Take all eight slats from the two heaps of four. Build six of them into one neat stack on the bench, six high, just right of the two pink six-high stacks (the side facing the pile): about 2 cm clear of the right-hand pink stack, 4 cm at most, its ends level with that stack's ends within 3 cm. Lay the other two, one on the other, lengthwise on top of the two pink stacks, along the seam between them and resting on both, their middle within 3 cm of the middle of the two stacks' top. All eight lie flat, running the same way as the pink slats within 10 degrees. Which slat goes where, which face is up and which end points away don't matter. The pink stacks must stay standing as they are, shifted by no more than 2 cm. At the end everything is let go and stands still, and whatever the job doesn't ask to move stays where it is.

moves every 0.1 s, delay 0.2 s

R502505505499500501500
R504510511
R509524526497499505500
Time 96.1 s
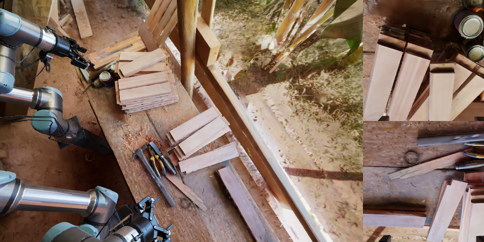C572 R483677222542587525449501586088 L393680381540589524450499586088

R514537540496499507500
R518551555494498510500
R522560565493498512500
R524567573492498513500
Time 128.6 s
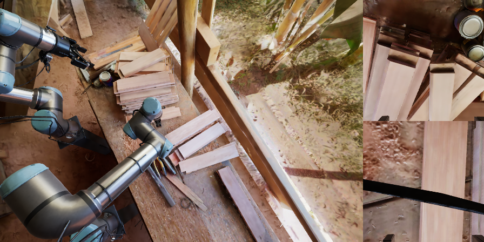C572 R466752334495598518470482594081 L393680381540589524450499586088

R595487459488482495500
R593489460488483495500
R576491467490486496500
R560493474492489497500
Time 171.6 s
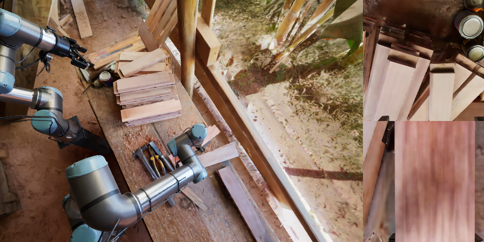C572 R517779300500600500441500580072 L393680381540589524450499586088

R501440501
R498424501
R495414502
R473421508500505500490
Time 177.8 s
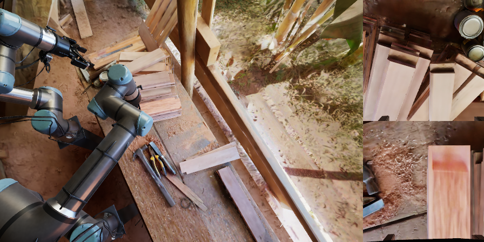C572 R443717334500600500478500598081 L393680381540589524450499586088

hold
hold
hold
hold
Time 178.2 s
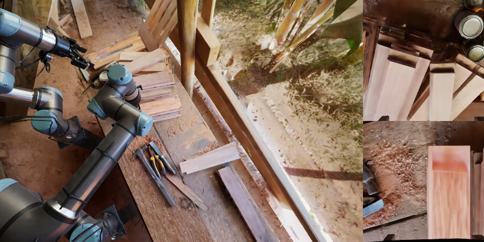C572 R443717334500600500478500598081 L393680381540589524450499586088

hold
hold
hold
hold
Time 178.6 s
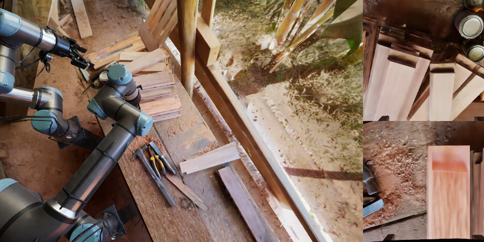C572 R443716334500600500478500598081 L393680381540589524450499586088

hold
hold
hold
hold
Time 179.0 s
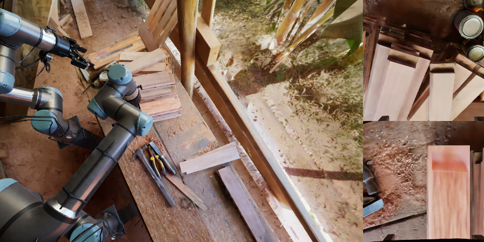C572 R443717334500600500478500598081 L393680381540589524450499586088

done
